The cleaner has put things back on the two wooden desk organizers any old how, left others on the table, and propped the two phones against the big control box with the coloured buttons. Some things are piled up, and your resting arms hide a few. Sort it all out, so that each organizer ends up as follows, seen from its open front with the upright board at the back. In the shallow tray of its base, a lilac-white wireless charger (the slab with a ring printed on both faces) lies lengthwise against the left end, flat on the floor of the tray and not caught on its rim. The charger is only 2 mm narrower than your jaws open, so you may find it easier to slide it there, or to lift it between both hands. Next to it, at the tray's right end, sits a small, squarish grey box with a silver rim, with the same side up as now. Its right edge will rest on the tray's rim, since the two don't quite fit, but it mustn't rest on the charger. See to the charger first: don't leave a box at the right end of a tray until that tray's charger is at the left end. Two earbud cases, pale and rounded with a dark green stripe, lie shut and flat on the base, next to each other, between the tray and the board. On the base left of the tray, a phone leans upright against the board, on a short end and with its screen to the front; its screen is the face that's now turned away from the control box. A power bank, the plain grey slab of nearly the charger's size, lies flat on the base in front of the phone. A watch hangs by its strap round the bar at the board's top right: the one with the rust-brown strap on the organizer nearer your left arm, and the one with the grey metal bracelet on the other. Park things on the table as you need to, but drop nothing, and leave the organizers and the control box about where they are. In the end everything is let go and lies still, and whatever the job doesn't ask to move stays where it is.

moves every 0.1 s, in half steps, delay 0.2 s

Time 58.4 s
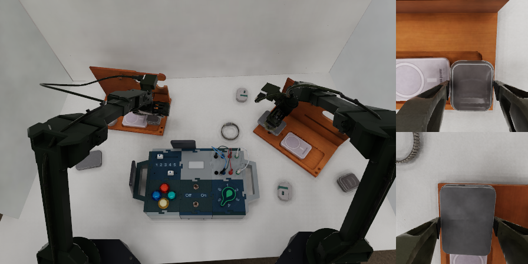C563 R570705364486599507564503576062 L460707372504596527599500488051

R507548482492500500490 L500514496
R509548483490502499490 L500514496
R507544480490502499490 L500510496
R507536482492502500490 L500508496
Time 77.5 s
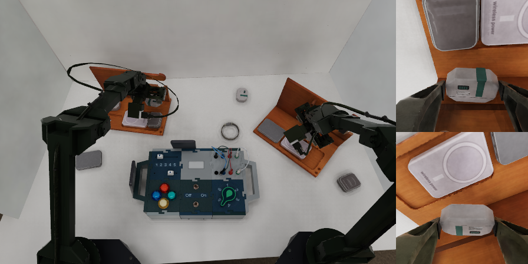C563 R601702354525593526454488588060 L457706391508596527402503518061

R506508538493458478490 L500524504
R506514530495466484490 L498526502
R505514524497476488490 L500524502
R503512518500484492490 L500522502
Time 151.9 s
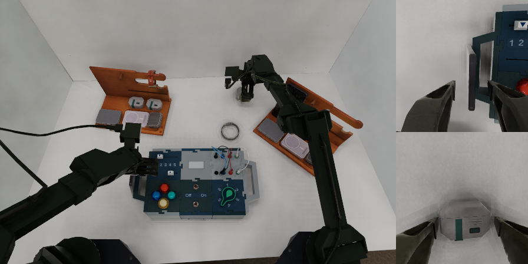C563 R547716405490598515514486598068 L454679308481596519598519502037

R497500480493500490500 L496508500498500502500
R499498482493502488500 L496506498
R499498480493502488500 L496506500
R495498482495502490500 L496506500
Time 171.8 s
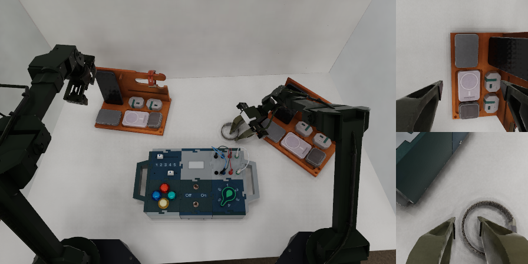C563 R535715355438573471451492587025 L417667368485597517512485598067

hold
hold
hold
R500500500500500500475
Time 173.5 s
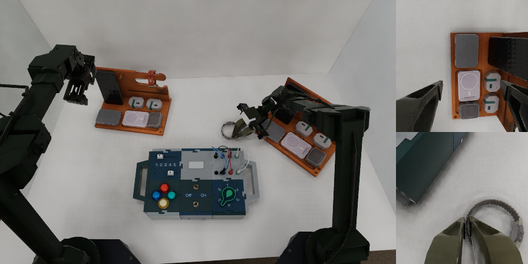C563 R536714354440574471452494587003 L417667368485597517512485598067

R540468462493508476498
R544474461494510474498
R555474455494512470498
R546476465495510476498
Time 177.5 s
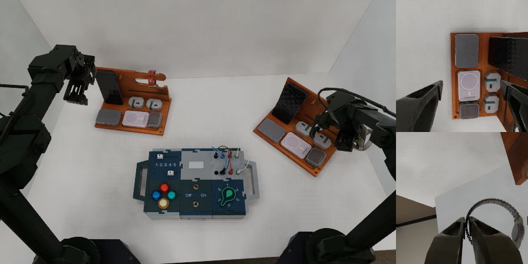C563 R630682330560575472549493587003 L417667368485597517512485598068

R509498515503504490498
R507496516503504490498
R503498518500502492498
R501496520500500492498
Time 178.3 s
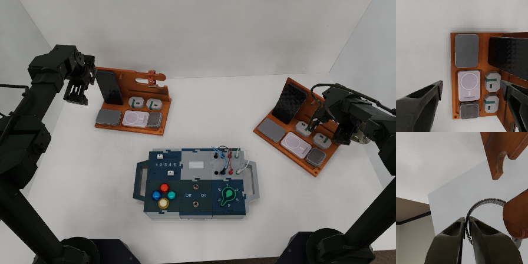C563 R631681335566570472551486585003 L417667368485597517512485598068

R504500502
R504500504
R506500502
R506498502
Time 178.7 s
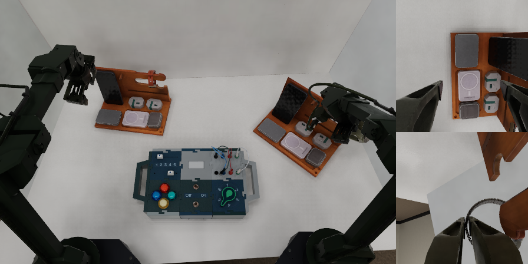C563 R631681335566569472551485585003 L417667368485597517512485598068

R504498502
hold
hold
hold
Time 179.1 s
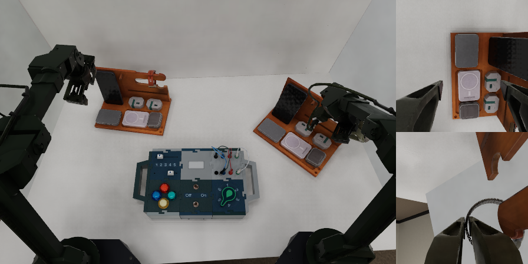C563 R631680336567569472551485585003 L417667368485597517512485598068

hold
R498500504510496501498
R496502508518490499498
R492500508518488499498
R487494509514490499498
R485494509510492501498
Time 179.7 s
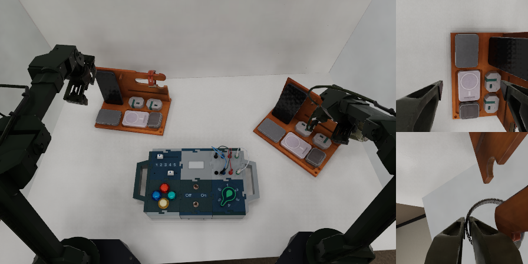C563 R631681337568570478549479585003 L417667368485597517512485598068

R485494509506496500498
R486494507
R485494509
R485494511
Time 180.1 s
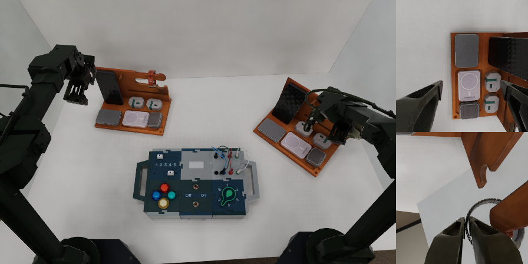C563 R629681339569570484545475586003 L417667368485597517512485598068

R487496511
R487498509
R487500509
R485500511
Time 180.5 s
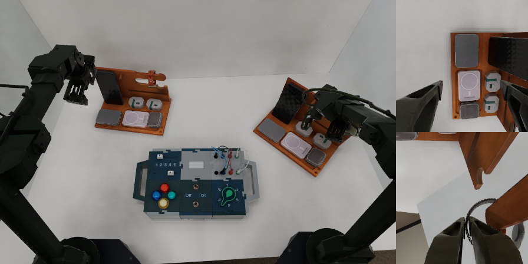C563 R627680341569570485545474586003 L417667368485597517512485598068

R485502511
R487502509
R487502509
R485502509
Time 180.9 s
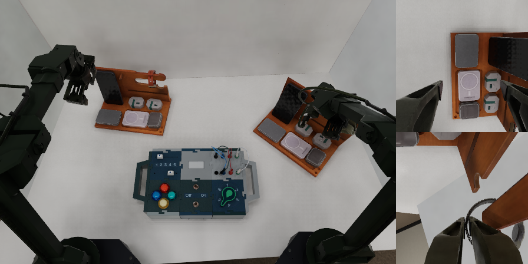C563 R625680342569570485545474586003 L417667368485597517512485598068

R483502511
R483502511
R487502509
R487500509
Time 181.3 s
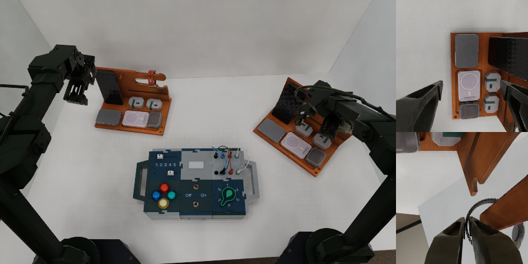C563 R623681344569570485545474586003 L417667368485597517512485598068

R485502509
R483502511
R483504511
R488502507
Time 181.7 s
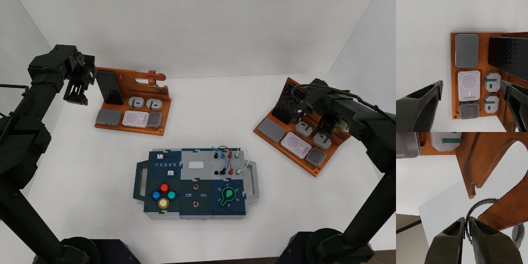C563 R621681346569570485545474585003 L417667368485597517512485598068

R488506503
R488510501
R486512503
R486512503
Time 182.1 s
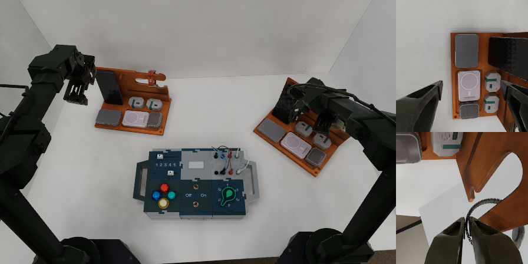C563 R620681347569570485545474585003 L417667368485597517512485598068

R488512501
R490514497
R492516496
R492512494
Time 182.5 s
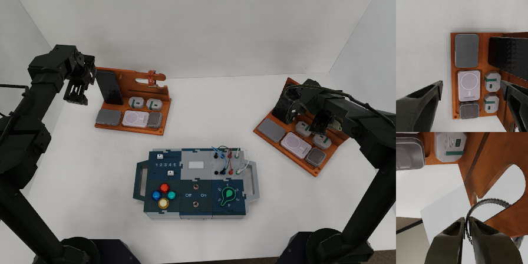C563 R618683347570570485545474585003 L417667368485597517512485598068

R494508492
R496506492
R498504494
R498504494
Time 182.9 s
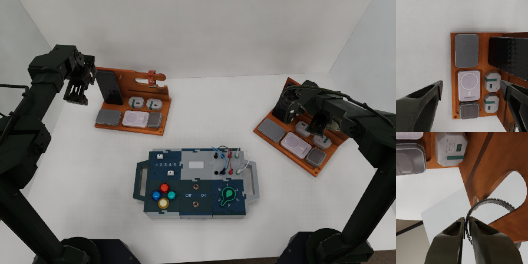C563 R617684347569571485545473585003 L417667368485597517512485598068

R498504494
R498504494
R498502496
hold
hold
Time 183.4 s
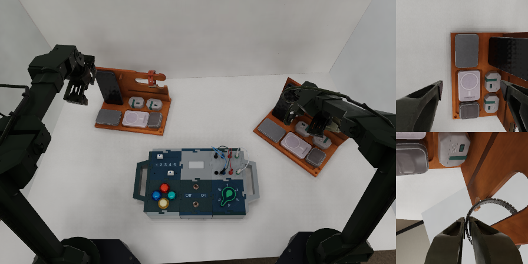C563 R617685347569570485545474585003 L417667368485597517512485598068

hold
R500500500500500500523
R500500502500500500523
R500498500500500500516
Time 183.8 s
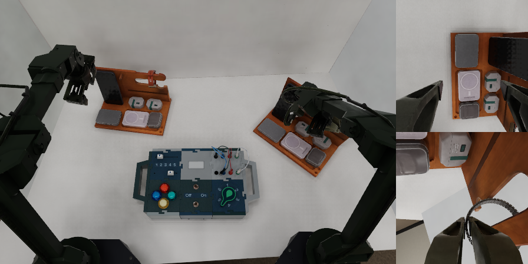C563 R617685346569570485545474586006 L417667368485597517512485598068

hold
hold
hold
hold
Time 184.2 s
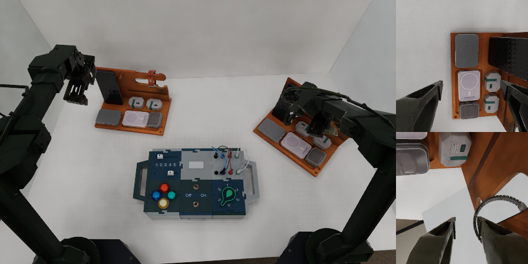C563 R617685346569570485545474586025 L417667368485597517512485598068

R498494502
R494490504
R492486506
R489482509
R487480509
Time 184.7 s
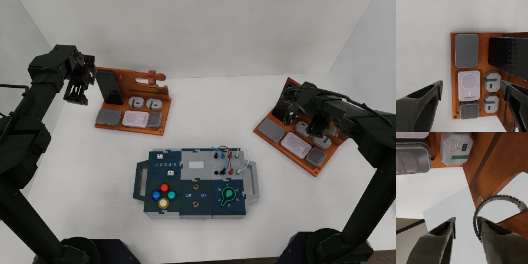C563 R617685346569570484545475585025 L417667368485597517512485598068

R487478511
R489478511
R489478511
R489476511
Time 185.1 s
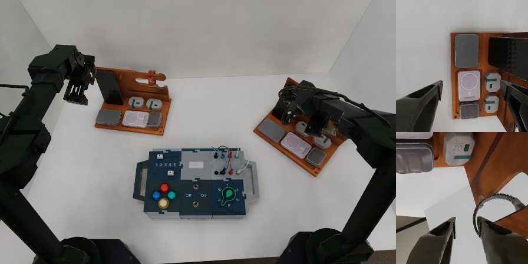C563 R615684346569570483545476586025 L417667368485597517512485598068

R487474511506498502500
R487476509
R487476511
R487476511
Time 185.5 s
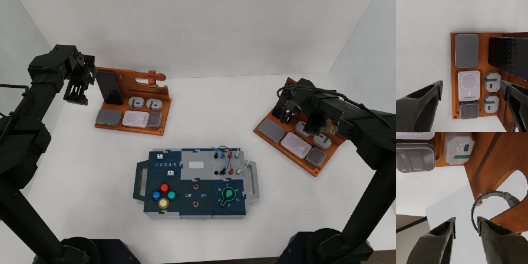C563 R613682346569570483545475586025 L417667368485597517512485598068

R487476511
R489476511
R489476511
R487476511
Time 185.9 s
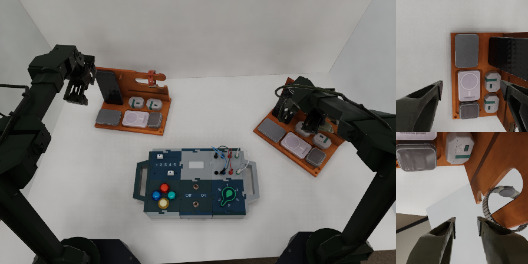C563 R611680347569570484545475586025 L417667368485597517512485598068

R487476511
R489476511
R493480512
R496484508
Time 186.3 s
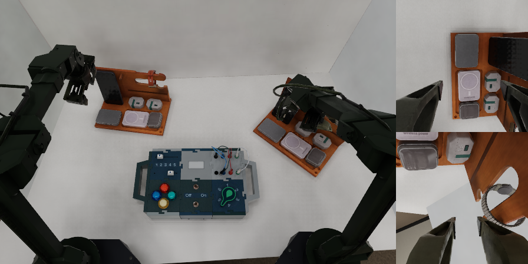C563 R609678347569570484545475586025 L417667368485597517512485598068

R498486508
R498486508
R500486508
R497486510
R500490508
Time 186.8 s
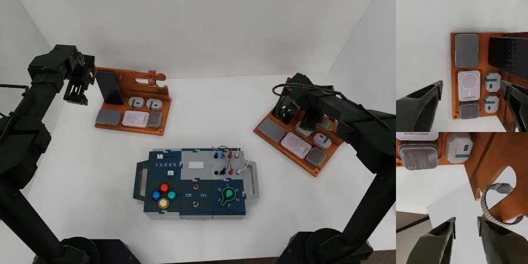C563 R609678347569570484545475586025 L417667368485597517512485598068

R500494504
hold
hold
hold
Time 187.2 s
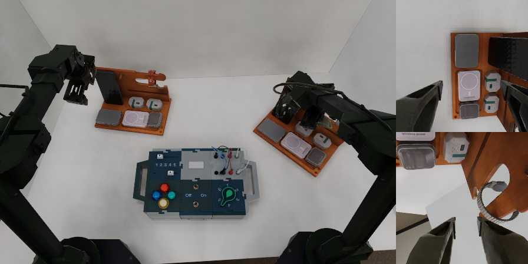C563 R609676348569571485545474585025 L417667368485597517512485598068

hold
R496498502
R492494502
R477474489
R463456476
R467454452500500498506
R478466437498500498505
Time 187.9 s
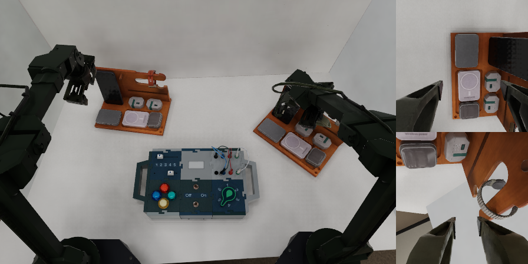C563 R607673348569571486545473585025 L417667368485597517512485598068

R488476435
R495490454
R494494462496502500539
R494494464496502500539
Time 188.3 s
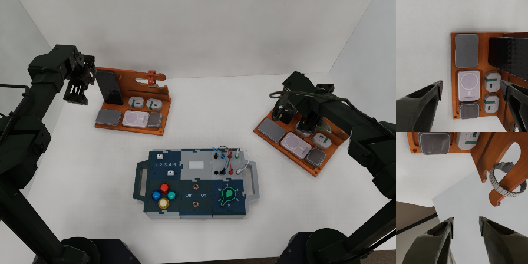C563 R602666340569571487544473586030 L417667368485597517512485598068

R494490466498502500525
R494494470498502498506
R496498472
R495500476
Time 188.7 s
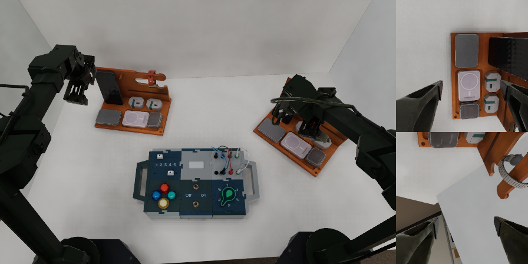C563 R601664335569571487544473585068 L417667368485597517512485598068

R497500476
R497500478
R495500478
R497502482
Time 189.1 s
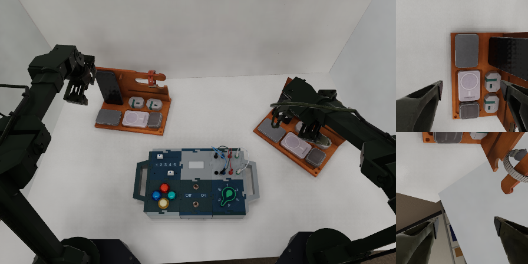C563 R600662332569571487544473585068 L417667368485597517512485598068

R501504488
R501508490
R502508492
R502508492
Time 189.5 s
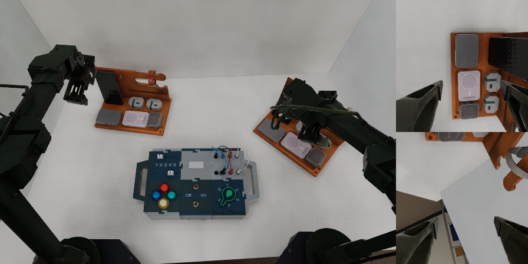C563 R599661330569571487544473585068 L417667368485597517512485598068

R502508492
R500508494
R500506496
R500506498
R500506498
R500504498
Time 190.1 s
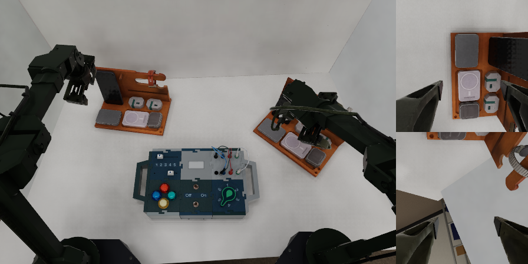C563 R600661330569571486545473585068 L417667368485597517512485598068

hold
hold
hold
hold
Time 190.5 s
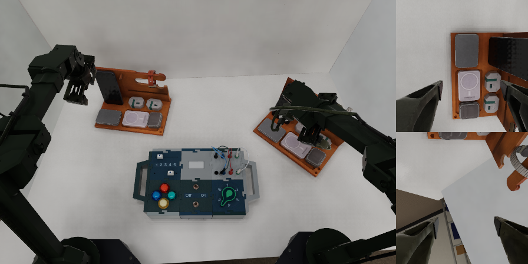C563 R600662329570570485545473585068 L417667368485597517512485598068

hold
hold
hold
hold
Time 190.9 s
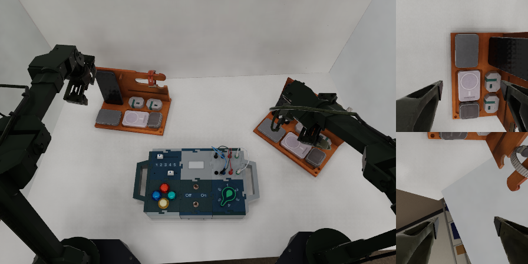C563 R600662329570570485545474585068 L417667368485597517512485598068

hold
hold
hold
hold
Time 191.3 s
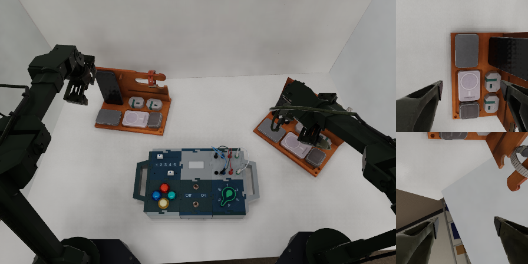C563 R600662329570570485545474585068 L417667368485597517512485598068

hold
hold
hold
hold
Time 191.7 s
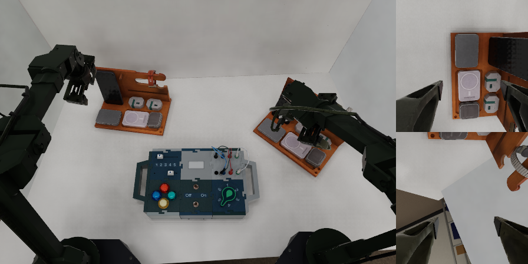C563 R600662329570570485545474585068 L417667368485597517512485598068

done
